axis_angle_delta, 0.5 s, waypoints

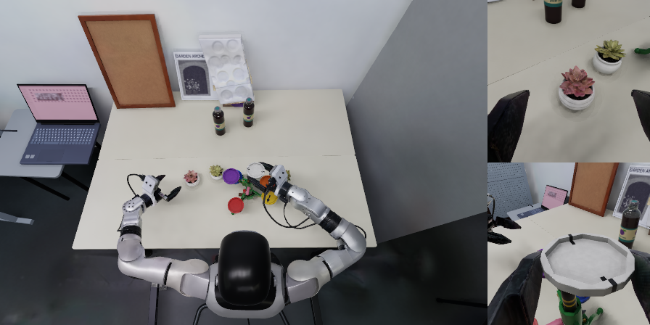R 343 -20 252, 56 82 -9, 82 -57 -7, 61. L 340 300 132, 75 -56 -35, -57 -82 8, 81. Camera -9 14 1030, 44 1 -90, 3 -100 1

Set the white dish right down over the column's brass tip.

right position: -0.1 1.2 1.2; rotation: 0.37 -0.92 0.12 4.0; gripper: 2.1
left position: 0.0 0.0 0.0; rotation: -0.55 0.69 0.47 0.1; gripper: 8.2
